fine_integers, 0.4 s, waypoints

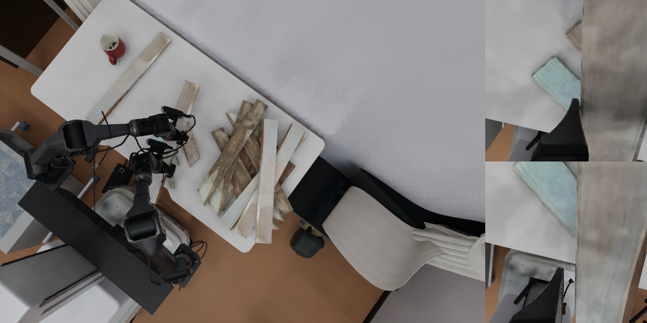R 234 -14 141, -1 -1 -100, 31 -95 1, 89. L 359 24 134, -3 0 -100, 31 -95 -1, 65. Camera 356 -325 1443, 7 5 -100, 59 -81 0
23431,-1410,14146,30901,4861,-134,8925,35854,2407,13387,-30951,-4864,418,6525

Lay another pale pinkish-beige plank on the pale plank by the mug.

23354,-1558,13882,30907,4727,-158,9980,36072,2387,13485,-31008,-4889,237,2517
